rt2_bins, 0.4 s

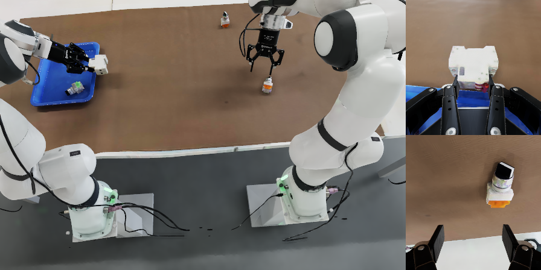R 416 -291 90, -55 17 -81, -30 -95 0, 73. L 508 403 95, 7 -70 -71, -100 -9 -1, 46. Camera -272 -23 967, 43 -1 -90, -7 -100 -2

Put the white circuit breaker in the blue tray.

0 128 128 128 128 128 128 44 134 174 125 125 128 127 238
